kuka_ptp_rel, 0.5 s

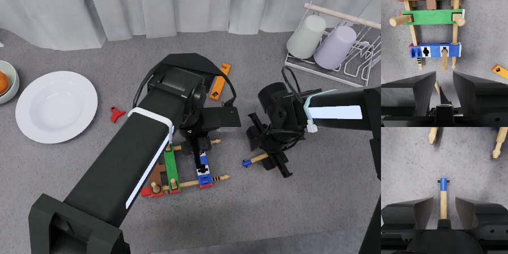R joints 0 120 58 -28 -10 84, 312 -225 39, -4 17 -99, 99 11 -2, 36. L joints -37 136 120 -66 7 57, 364 -76 144, -3 -18 -98, 99 -13 -1, 27. Camera 157 6 756, 36 -11 -92, -29 -96 1

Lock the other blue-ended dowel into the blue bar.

R: PTP_REL {A1 0.38, A2 2.37, A3 -0.49, A4 2.88, A5 0.00, A6 0.40}
R: GRIP(36.4)
L: GRIP(28.2)
